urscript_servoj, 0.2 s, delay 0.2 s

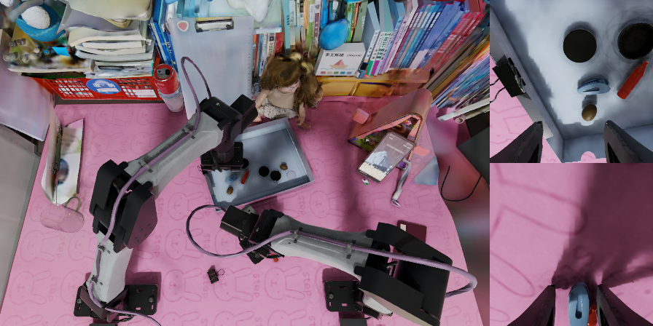R joints 63 102 55 -43 0 27, 130 -55 17, 0 0 -100, 59 -81 0, 29. L joints -39 130 113 -77 0 -37, 328 46 86, -6 5 -100, -3 -100 -4, 42. Camera 48 -6 822, 37 -1 -93, -2 -100 0
servoj([1.1026, 1.7763, 0.9584, -0.7474, 0.0056, 0.4726]) # right
rq_move(172) # right
servoj([-0.6752, 2.2607, 1.9646, -1.3506, 0.0024, -0.6518]) # left
rq_move(136) # left

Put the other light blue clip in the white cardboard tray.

servoj([1.1013, 1.7632, 0.9594, -0.7646, 0.0055, 0.4713]) # right
rq_move(250) # right
servoj([-0.6123, 1.9512, 1.5425, -1.1637, -0.0023, -0.5315]) # left
rq_move(138) # left
